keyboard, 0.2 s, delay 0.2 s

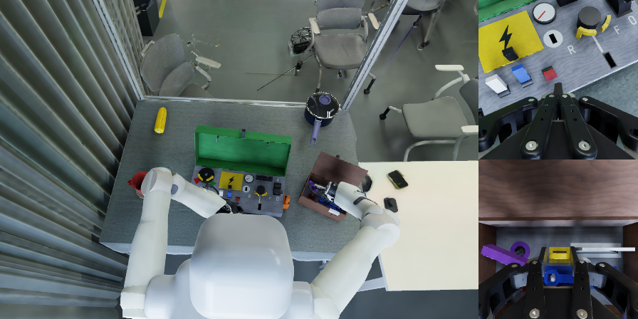R 405 1205 473, 15 92 37, 89 4 -45, 35. L -6 1185 408, 29 84 45, 84 0 -54, 0. Camera 1273, 1 88 47, 100 -1 0

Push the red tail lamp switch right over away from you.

R> a9 r38 s4 i1 q4 x2 L> d2 f1 w15
